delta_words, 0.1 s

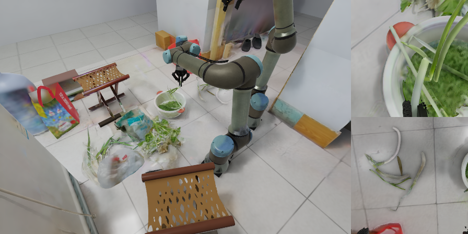R 313 316 1112, -10 98 18, -87 0 -50, 87. L 34 772 1021, -2 98 -21, -99 1 12, 7. Camera 1014, 0 74 67, 100 0 0

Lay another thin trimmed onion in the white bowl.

R right 0 L left 65 down 9 near 34 tipnear 3 ccw 3 close 1
